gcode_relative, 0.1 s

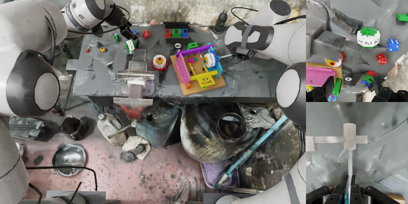R 681 -379 87, 20 3 -98, -94 -27 -20, 8. L 729 94 167, 14 -50 -85, 93 35 -6, 74. Camera 72 -2 922, 39 0 -92, 2 -100 1

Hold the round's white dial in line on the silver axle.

T1 G91 G1 X-0.3 Y-0.1 Z-0.4 A0.0 B0.0 C0.0 S0.0
T2 G91 G1 X1.9 Y7.6 Z-11.3 A0.1 B-0.3 C0.3 S73.5
